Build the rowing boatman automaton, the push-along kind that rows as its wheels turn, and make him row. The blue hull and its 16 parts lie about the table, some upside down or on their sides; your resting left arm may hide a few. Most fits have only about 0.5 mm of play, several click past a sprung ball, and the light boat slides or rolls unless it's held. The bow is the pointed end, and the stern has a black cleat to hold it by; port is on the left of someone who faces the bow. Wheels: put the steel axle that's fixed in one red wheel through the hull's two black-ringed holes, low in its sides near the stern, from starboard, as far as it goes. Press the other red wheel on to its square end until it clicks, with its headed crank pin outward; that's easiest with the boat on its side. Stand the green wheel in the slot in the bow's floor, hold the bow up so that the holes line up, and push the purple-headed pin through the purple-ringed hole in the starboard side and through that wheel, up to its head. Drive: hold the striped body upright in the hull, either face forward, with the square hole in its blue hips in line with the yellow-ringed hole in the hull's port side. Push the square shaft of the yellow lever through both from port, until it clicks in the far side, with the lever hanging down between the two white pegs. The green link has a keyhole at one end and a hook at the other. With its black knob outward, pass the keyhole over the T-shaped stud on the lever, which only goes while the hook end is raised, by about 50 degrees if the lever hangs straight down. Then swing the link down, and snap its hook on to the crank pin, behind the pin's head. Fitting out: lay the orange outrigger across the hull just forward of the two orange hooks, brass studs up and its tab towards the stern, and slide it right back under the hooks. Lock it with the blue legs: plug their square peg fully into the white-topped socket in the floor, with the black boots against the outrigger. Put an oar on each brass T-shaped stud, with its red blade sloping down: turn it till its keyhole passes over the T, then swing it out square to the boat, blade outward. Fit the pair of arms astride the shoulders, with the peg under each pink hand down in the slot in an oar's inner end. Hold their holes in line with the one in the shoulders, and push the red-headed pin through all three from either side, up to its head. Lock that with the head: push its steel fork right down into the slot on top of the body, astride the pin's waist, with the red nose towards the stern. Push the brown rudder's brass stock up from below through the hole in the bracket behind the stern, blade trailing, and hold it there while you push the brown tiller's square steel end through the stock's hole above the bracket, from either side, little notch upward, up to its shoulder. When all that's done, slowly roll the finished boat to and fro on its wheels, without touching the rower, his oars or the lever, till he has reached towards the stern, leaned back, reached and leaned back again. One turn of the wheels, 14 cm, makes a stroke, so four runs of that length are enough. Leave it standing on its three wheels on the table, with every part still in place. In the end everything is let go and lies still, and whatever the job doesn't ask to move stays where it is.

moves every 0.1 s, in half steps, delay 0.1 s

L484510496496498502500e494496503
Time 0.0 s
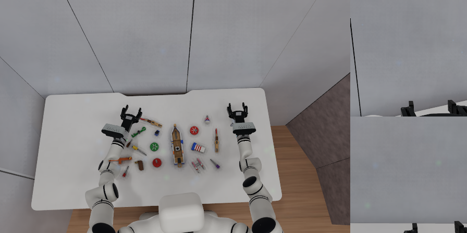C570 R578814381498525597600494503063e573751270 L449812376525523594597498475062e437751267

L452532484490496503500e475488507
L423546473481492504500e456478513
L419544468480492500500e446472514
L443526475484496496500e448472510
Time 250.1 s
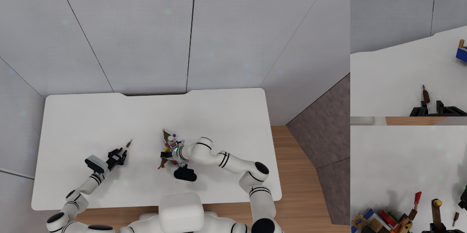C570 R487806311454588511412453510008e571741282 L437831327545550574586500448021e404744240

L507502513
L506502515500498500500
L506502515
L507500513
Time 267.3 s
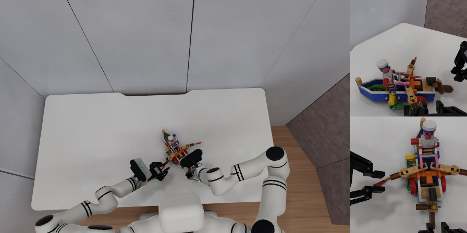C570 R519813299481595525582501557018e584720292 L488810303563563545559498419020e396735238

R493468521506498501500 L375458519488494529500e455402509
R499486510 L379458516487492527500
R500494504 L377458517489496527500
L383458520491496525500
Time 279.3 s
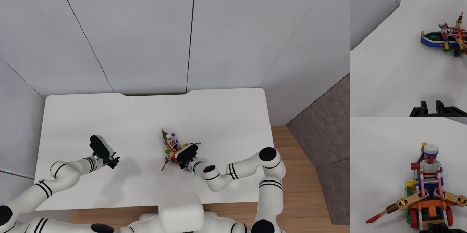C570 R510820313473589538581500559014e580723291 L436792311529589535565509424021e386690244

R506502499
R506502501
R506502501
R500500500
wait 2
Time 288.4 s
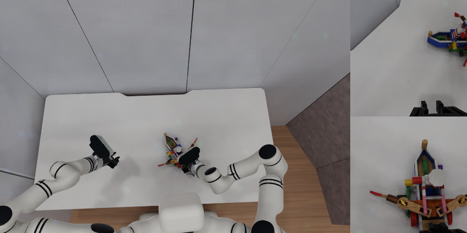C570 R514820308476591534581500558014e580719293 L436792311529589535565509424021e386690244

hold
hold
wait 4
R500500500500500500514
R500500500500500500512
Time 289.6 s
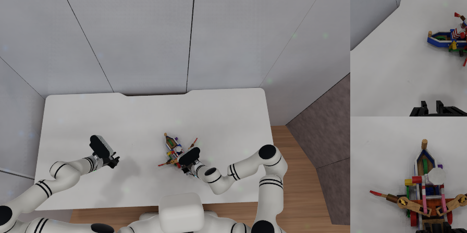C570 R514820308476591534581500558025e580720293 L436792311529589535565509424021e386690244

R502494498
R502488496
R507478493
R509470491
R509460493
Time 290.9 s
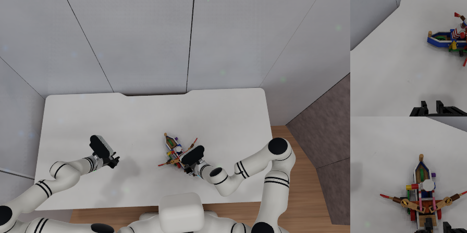C570 R516802305476591534581500558025e582705296 L436792311529589535565509424021e386690244

hold
hold
hold
hold
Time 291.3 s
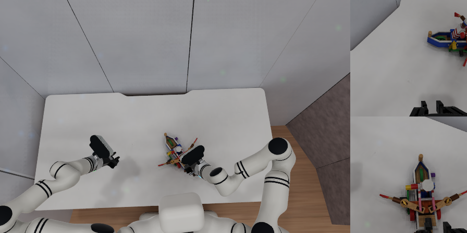C570 R516802305476591534581500558025e582705296 L436792311529589535565509424021e386690244

hold
hold
hold
hold
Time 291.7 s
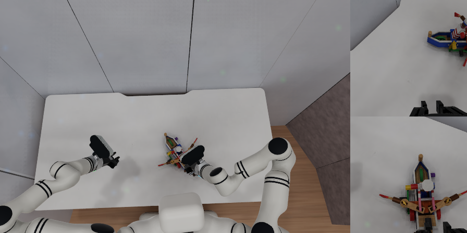C570 R516802305476591534581500558025e582705296 L436792311529589535565509424021e386690244

hold
hold
hold
hold
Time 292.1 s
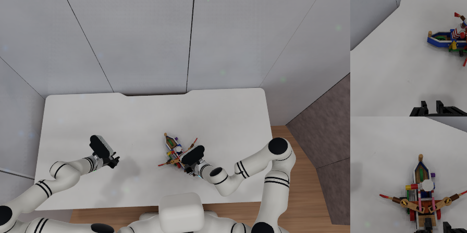C570 R516802305476591534581500558025e582705296 L436792311529589535565509424021e386690244

done
